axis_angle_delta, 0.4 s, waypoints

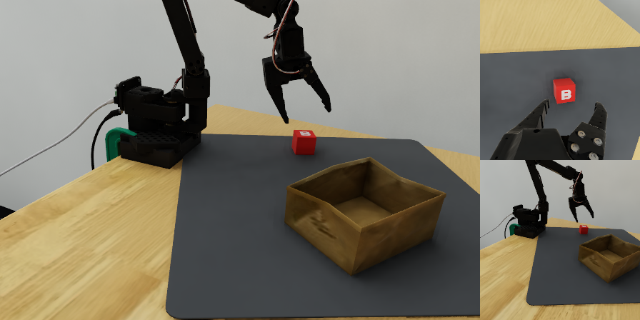R 160 89 62, 18 10 -98, 90 39 20, 55. Camera 279 -501 263, -30 85 -43, 93 35 6

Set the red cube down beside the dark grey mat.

position: 0.8 0.2 -3.9; rotation: 0.50 -0.87 -0.02 0.6; gripper: 5.4
